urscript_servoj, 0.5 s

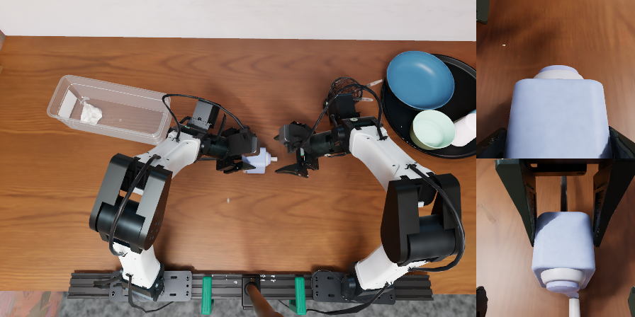R joints 9 104 64 -40 -53 -77, 318 -68 109, -1 81 -59, 100 0 -1, 85. L joints -20 111 61 -19 49 61, 325 4 69, -1 -79 -62, -100 2 -2, 57. Camera 32 43 895, 33 0 -94, 1 -100 1
servoj([0.1612, 1.8087, 1.1150, -0.7029, -0.9246, -1.3374]) # right
rq_move(24) # right
servoj([-0.3431, 1.9328, 1.0654, -0.3264, 0.8570, 1.0697]) # left
rq_move(101) # left

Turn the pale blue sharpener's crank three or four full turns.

servoj([0.1565, 1.8216, 1.1167, -0.7013, -0.9292, -1.3472]) # right
rq_move(22) # right
servoj([-0.3550, 1.8988, 1.1369, -0.4159, 0.8140, 1.0455]) # left
rq_move(33) # left
